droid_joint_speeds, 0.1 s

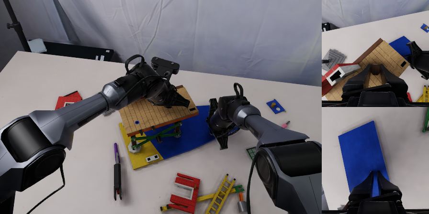R joints 18 127 -85 2 38 88, 457 -157 24, 28 9 -96, -91 -29 -29, 9. L joints -36 124 -106 12 50 -27, 459 7 152, 48 -14 -86, -26 -96 0, 24. Camera -16 -55 734, 60 10 -79, 16 -99 0

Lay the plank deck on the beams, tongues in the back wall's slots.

[0.00, -0.01, 0.02, 0.00, -0.01, 0.00, 0.92, -0.02, -0.03, 0.04, 0.08, -0.03, -0.04, 0.64]
